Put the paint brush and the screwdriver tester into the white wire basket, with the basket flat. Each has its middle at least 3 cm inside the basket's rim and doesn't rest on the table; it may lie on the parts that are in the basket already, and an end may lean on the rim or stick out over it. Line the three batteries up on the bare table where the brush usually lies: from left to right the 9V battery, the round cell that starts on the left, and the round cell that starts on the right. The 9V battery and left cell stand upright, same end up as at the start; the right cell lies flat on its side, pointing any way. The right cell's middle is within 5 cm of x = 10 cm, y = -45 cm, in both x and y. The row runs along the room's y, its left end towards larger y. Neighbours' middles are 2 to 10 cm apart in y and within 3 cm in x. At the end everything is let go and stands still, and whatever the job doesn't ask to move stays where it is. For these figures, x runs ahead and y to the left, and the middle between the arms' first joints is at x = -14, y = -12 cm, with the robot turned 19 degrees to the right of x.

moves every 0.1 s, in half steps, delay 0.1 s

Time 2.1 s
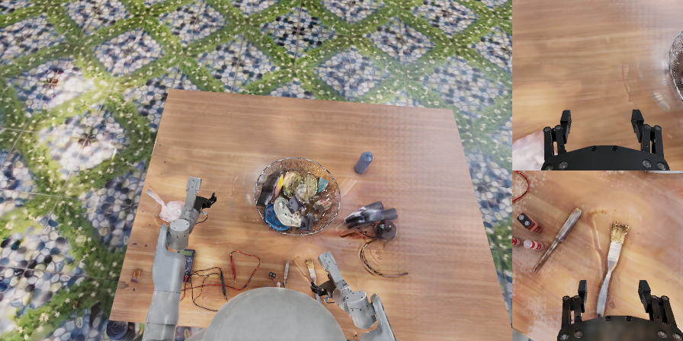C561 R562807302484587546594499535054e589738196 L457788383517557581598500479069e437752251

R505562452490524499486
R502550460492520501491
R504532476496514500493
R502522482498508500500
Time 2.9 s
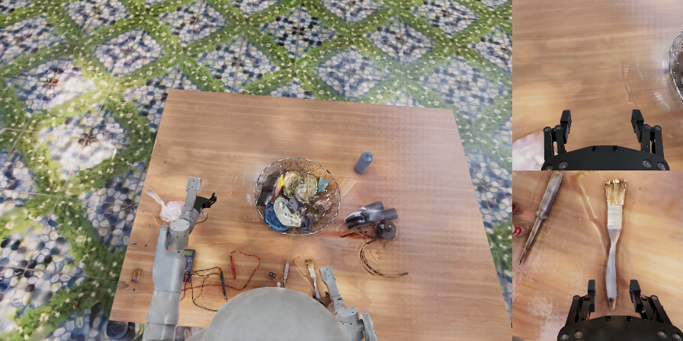C561 R563818294491590543598500520039e577739190 L457788383517557581598500479069e437752251

R500512502
R500524504
R497538508500502500500
R497548514
R497542514
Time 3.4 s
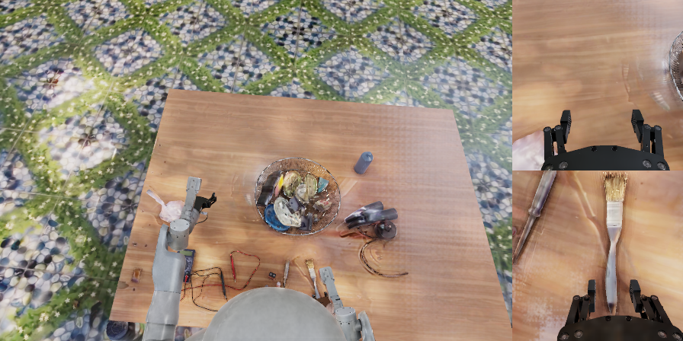C561 R563826295492590543598500519039e576740192 L457788383517557581598500479069e437752251

R497534512
R497522510
R497514506
R499506506500502500461
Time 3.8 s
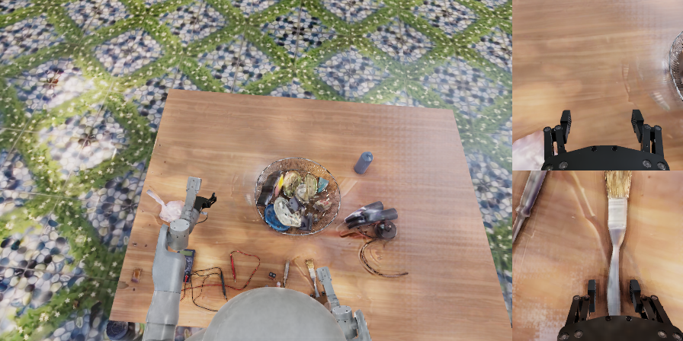C561 R563831296492590543598500519039e575742194 L457788383517557581598500479069e437752251

R498502504500502500461
R498498504502500500475
R500498502500500500486
R500500500500500500486
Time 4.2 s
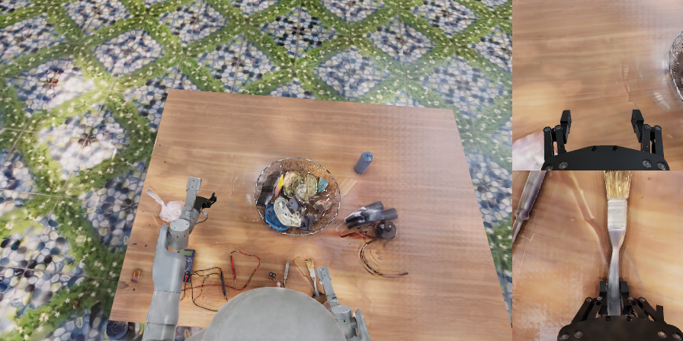C561 R563831296492590543598500519014e575743195 L457788383517557581598500479069e437752251

R500500500500500500486
R500488502
R500476500502500500490
R499452506506500501490
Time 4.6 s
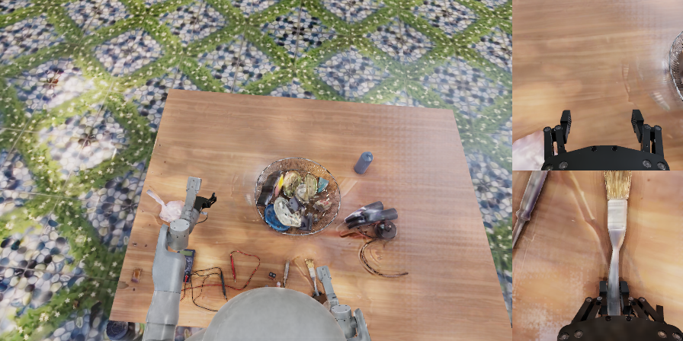C561 R563829297492590544598500519014e575742194 L457788383517557581598500479069e437752251

R501434506506500501490
R499432526508500503490
R498438542508500503490
R498456540
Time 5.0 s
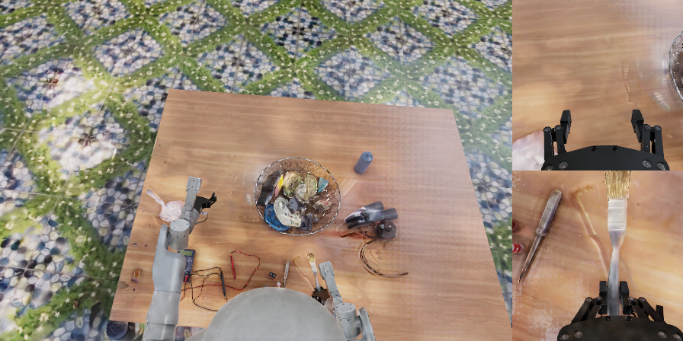C561 R562816301491588547598500519014e576741193 L457788383517557581598500479069e437752251

R499470532
R498486516
R497492508
hold
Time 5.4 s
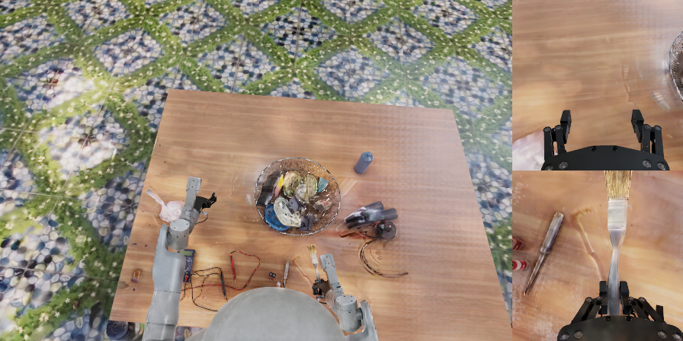C561 R562813305491587549598500518014e576743196 L457788383517557581598500479069e437752251

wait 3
R497498512502498500490
R497498524
R497496550506494501490
R492494572508492501490
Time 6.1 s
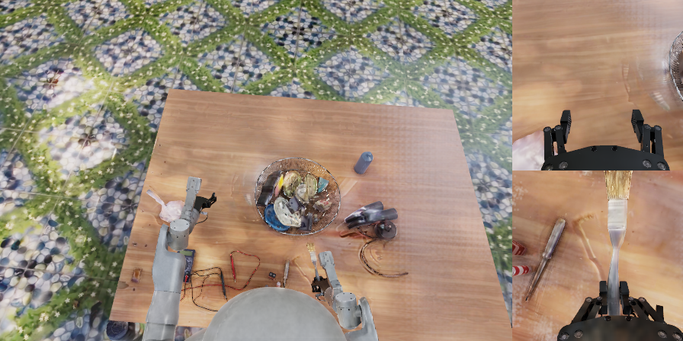C561 R561812310489586550598501521014e577745201 L457788383517557581598500479069e437752251

R489490601508492501490
R487490619508490501490
R488488630510490501490
R488490630508490501490
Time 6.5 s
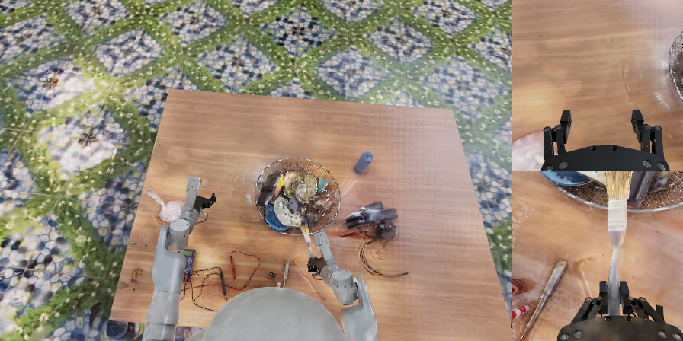C561 R558811332484583553596501527014e579749219 L457788383517557581598500479069e437752251

R489494624504492498490
R489494622504494498490
R488504599
R490512579502496500490
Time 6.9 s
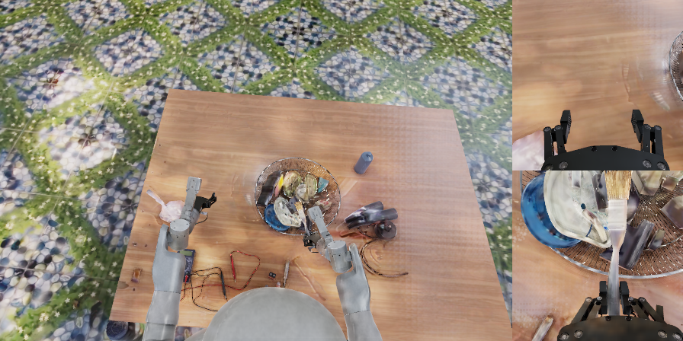C561 R556811354482582554595500532014e578749239 L457788383517557581598500479069e437752251

R491526547
R495530528
R497528508
R498518504
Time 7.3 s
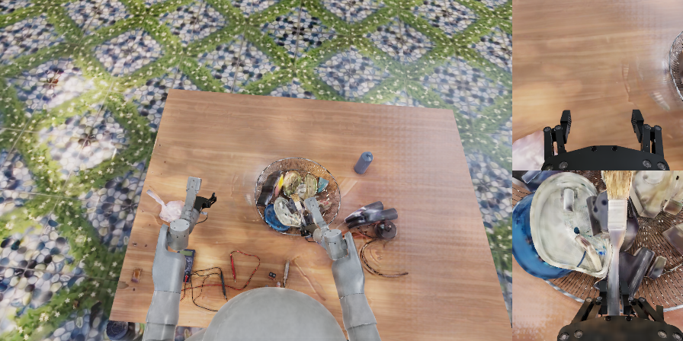C561 R554817361481582554594500533014e577748248 L457788383517557581598500479069e437752251

R500508502500500500515
R498504502500500500515
R500502502500500500512
R498500500
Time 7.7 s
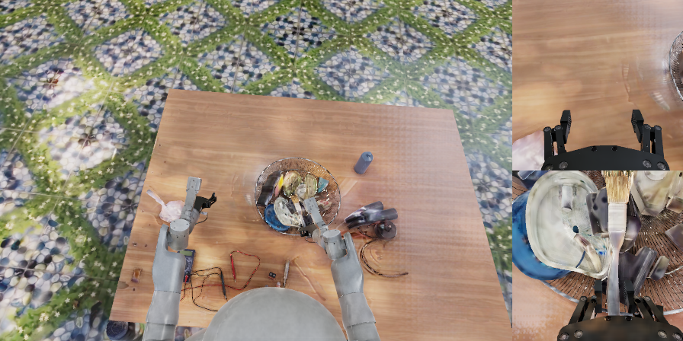C561 R555818361481582554594500533027e576748248 L457788383517557581598500479069e437752251

hold
hold
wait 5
R502490496
R503476492500502500500
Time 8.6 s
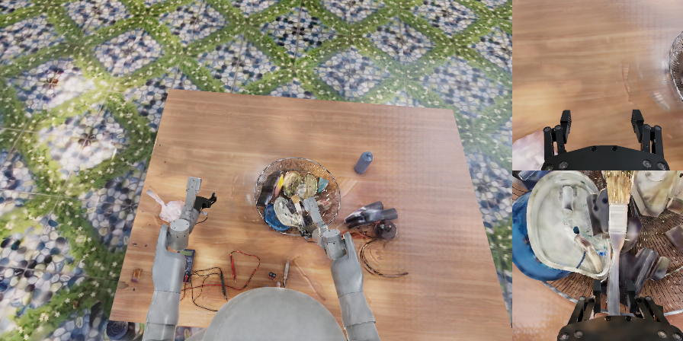C561 R554817361481582554594500533028e576748247 L457788383517557581598500479069e437752251

R504458480500508500500
R502448466500512500500
R480466440502520500506
R460488417502528502506
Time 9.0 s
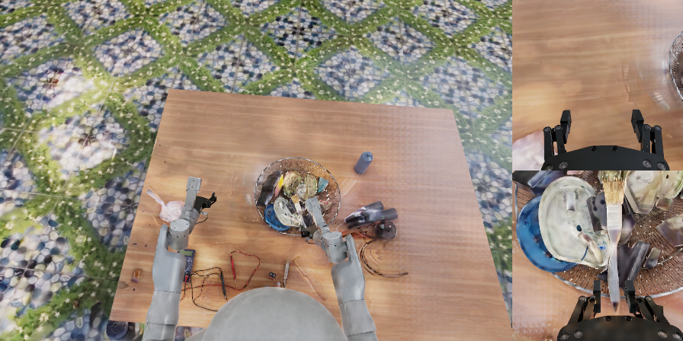C561 R554808355488581557597498524030e570750238 L457788383517557581598500479069e437752251

R439516391496534504507
R438526383492538503500
R433536386485536506500e400486415
R444542398481534506500e428482438
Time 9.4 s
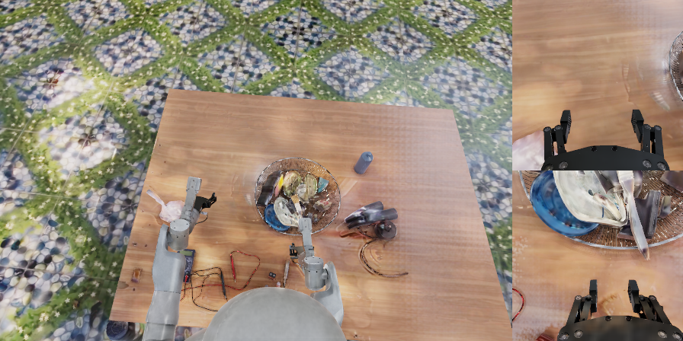C561 R543812333502584554600500497036e553751221 L457788383517557581598500479069e437752251

R456536421484526502500
R462532436486522503500
R474522457490514501500
R483516474494506501500
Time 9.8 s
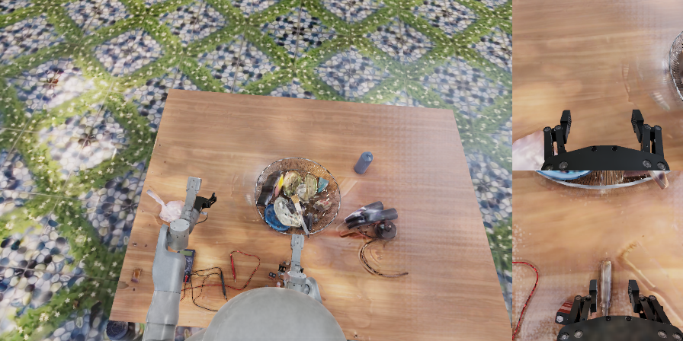C561 R536818319509589544598499481036e545749214 L457788383517557581598500479069e437752251

R493508489
R498504496
hold
hold
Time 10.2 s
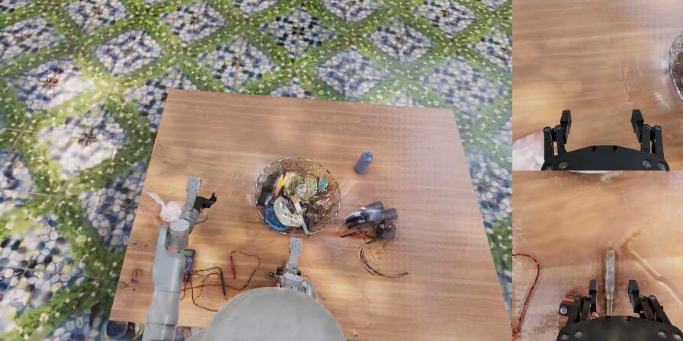C561 R535819318509590543598500480036e545749214 L457788383517557581598500479069e437752251

R500512502494502501500
R502524504488502503500
R505534513486502503500
R505542515482502502500
R505538515488500503500
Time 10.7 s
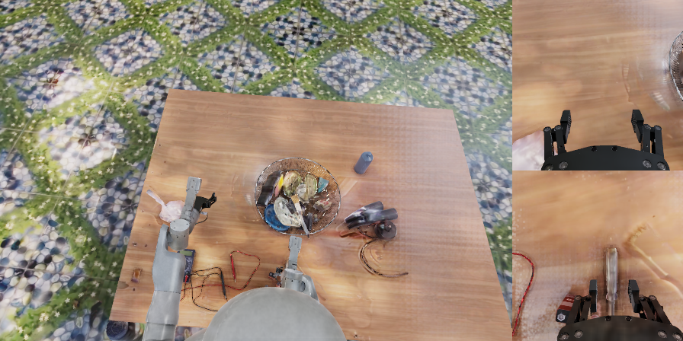C561 R535827318507595532598500478036e546750220 L457788383517557581598500479069e437752251

R506530519496500502500
R509524511e534508524
R507514509e538508518
R511506507500500496464
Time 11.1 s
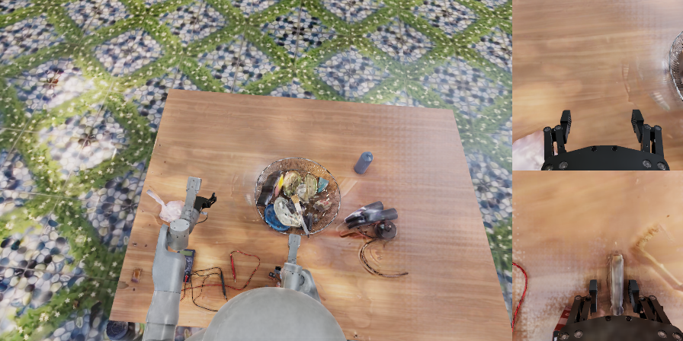C561 R535831320506595530598501478036e549751226 L457788383517557581598500479069e437752251

R506502505500500498464
R502500504500500500477
R500498504502500500486
R502498502502500500486
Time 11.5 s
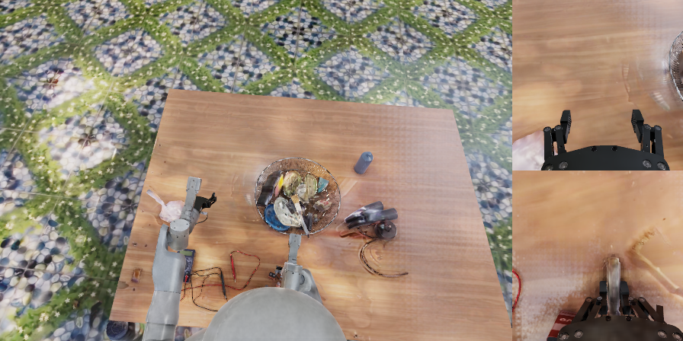C561 R535832320507595530598500478014e551752226 L457788383517557581598500479069e437752251

R502500502500500500486
R502490500502500498490
R502476500506500499490
R499452506514500497490e529502475
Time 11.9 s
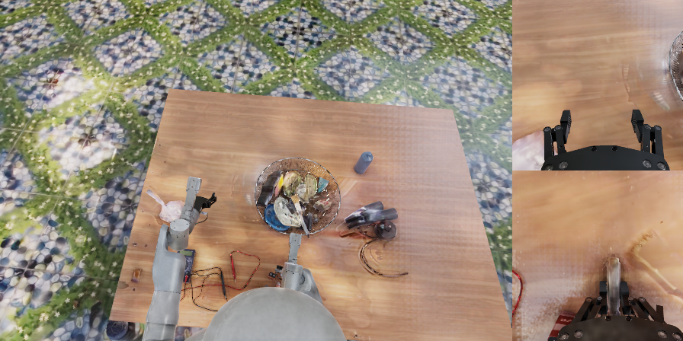C561 R535829321507594532597500478014e552752225 L457788383517557581598500479069e437752251

R503434508521500494490e539502470
R509432527521498494490
R508440541519498496490
R508456539515500495490
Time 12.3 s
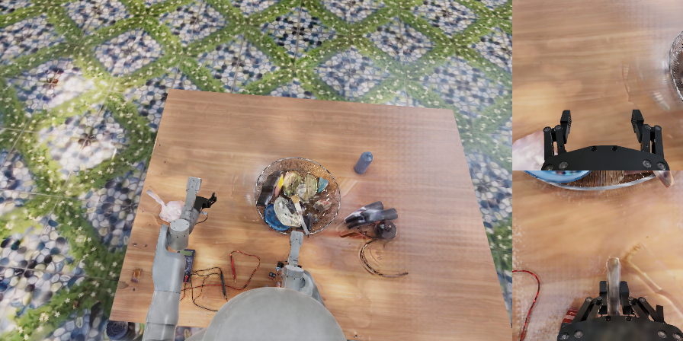C561 R537816326510589544598500478014e557752223 L457788383517557581598500479069e437752251

R505470529510500497490e536502518
R503486514e535502514
R509492511
R502496504
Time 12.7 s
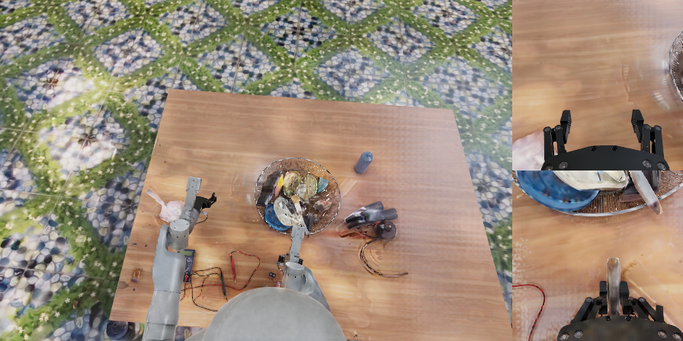C561 R537813329511587548598499478014e561752225 L457788383517557581598500479069e437752251

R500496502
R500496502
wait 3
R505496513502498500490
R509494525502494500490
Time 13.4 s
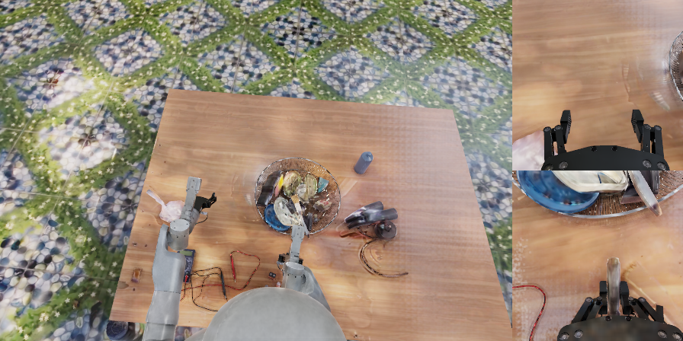C561 R538812330511586549598500479014e562752227 L457788383517557581598500479069e437752251

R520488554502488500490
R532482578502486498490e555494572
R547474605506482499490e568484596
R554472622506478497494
